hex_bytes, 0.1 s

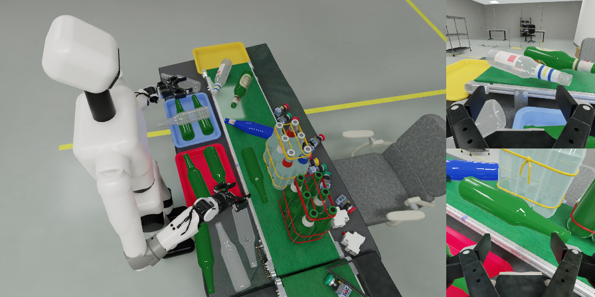R 84 1089 506, 71 38 59, 68 -18 -71, 83. L -174 1085 1117, 91 4 42, 42 -1 -91, 88. Camera 1215, 0 84 55, 100 0 0

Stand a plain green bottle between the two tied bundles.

8A07E48278A97026C1120800800800800800800000
